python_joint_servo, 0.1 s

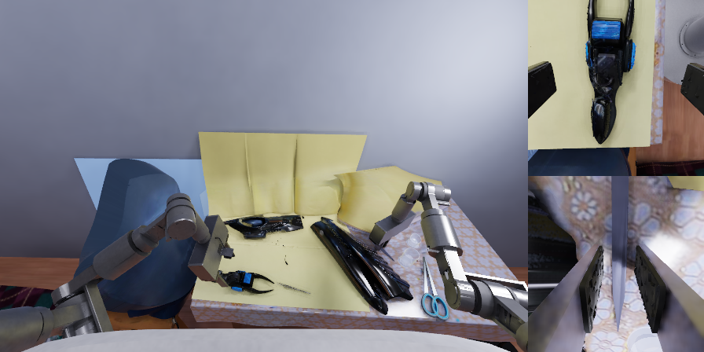R joints 142 -76 -85 -42 4 94 -42, 578 -467 14, 0 0 -100, 48 -88 0, 22. L joints -116 -87 146 -104 -34 102 29, 424 127 123, -3 -27 -96, -99 10 0, 94. Torso joints 314. Base. Camera 57 0 841, 76 1 -65, 0 -100 -1
right.servo_j([2.475, -1.335, -1.475, -0.727, 0.071, 1.647, -0.741])
right.gripper.move(0.022)
left.servo_j([-2.029, -1.524, 2.551, -1.820, -0.589, 1.773, 0.503])
left.gripper.move(0.094)
torso.move(0.314)
base.move(0.000, 0.000, 0.000)

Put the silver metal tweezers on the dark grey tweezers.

right.servo_j([2.474, -1.335, -1.475, -0.749, 0.072, 1.672, -0.741])
right.gripper.move(0.021)
